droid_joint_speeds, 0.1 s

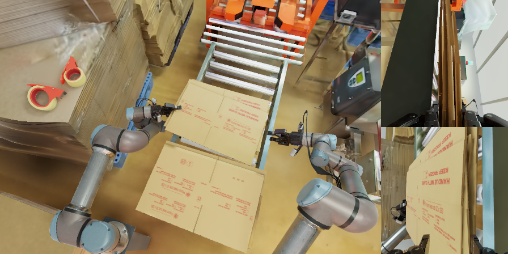R joints 77 -36 75 -110 -30 -201, 761 -206 871, 3 89 -46, -2 -46 -89, 61. L joints 95 -1 51 -228 -159 92, 783 348 836, 42 -91 -1, 0 -1 100, 29. Camera 83 41 2126, 42 14 -90, 32 -95 0

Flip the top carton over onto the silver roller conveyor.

[-0.05, -0.07, -0.02, 0.17, -0.02, -0.09, 0.32, 0.00, -0.07, 0.13, 0.12, 0.00, 0.20, 1.00]
